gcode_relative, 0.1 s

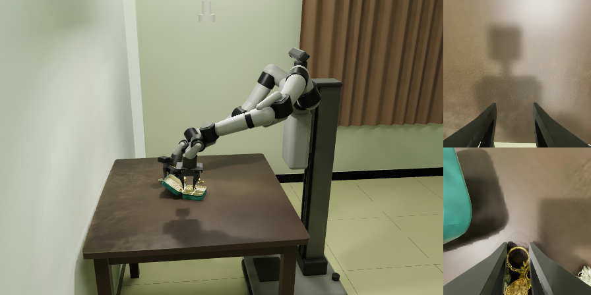R 606 39 18, 36 45 -82, 78 -63 0, 21. L 513 338 134, 7 -3 -100, -100 3 -7, 34. Camera 531 1799 831, -10 -93 -34, -99 10 0

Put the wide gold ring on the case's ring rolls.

T1 G91 G1 X-0.3 Y-0.6 Z8.6 A0.0 B0.0 C0.0 S15.2
T2 G91 G1 X0.0 Y0.0 Z0.0 A0.0 B0.0 C0.0 S35.1
